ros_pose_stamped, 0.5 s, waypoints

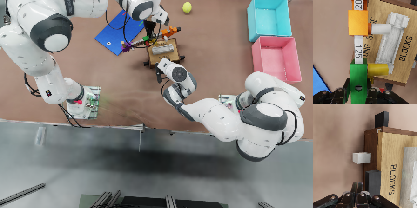R 220 -41 70, 49 12 -86, 84 22 50, 3. L 380 86 162, -2 6 -100, -88 -47 -1, 28. Camera -246 9 1035, 22 1 -98, 6 -100 0
right_pose: {position: {x: 0.2196, y: -0.0407, z: 0.0697}, orientation: {x: 0.591, y: 0.763, z: 0.204, w: 0.164}}
right_gripper: {position: 0.0027}
left_pose: {position: {x: 0.3804, y: 0.0859, z: 0.1618}, orientation: {x: -0.856, y: 0.516, z: 0.024, w: 0.020}}
left_gripper: {position: 0.0284}

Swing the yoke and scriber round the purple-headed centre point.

right_pose: {position: {x: 0.2198, y: -0.0397, z: 0.0696}, orientation: {x: 0.591, y: 0.763, z: 0.204, w: 0.163}}
right_gripper: {position: 0.0019}
left_pose: {position: {x: 0.3554, y: 0.0128, z: 0.1791}, orientation: {x: -0.800, y: 0.600, z: 0.005, w: 0.002}}
left_gripper: {position: 0.0000}
